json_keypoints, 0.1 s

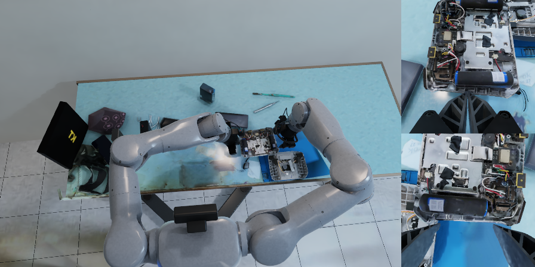R 397 -376 75, -2 21 -98, 99 11 0, 65. L 395 -201 69, 3 -52 -85, -100 -6 0, 0. Camera -14 -10 1219, 38 -3 -93, -8 -100 -1
{"right": {"points": [399.5, -401.5, 192.2, 354.3, -380.6, 74.9, 439.3, -371.2, 75.1]}, "left": {"points": [391.3, -138.3, 171.5, 384.6, -201.6, 69.2, 404.6, -200.5, 69.2]}}

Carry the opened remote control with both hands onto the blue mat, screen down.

{"right": {"points": [414.9, -441.4, 190.5, 368.6, -418.8, 73.9, 454.2, -407.0, 74.2]}, "left": {"points": [401.0, -195.7, 177.1, 394.2, -262.4, 77.1, 414.1, -261.3, 77.0]}}
